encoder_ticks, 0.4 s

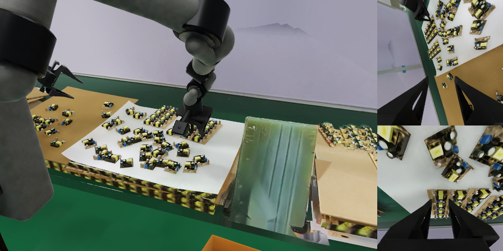R joints -54 50 -72 -81 -68 -33 -35, 460 -269 40, 25 -5 -97, 18 98 0, 36. L joints -26 85 -50 -130 -27 -12 -12, 392 128 170, 45 -65 -61, -52 36 -77, 55. Camera -343 -499 522, 83 27 -48, 31 -95 0
1438,2619,1230,1122,1278,1676,1651,36,1754,3017,1479,566,1743,1909,1912,55

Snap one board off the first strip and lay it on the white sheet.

1441,2603,1242,1146,1276,1670,1652,38,1754,3017,1479,566,1743,1909,1912,56
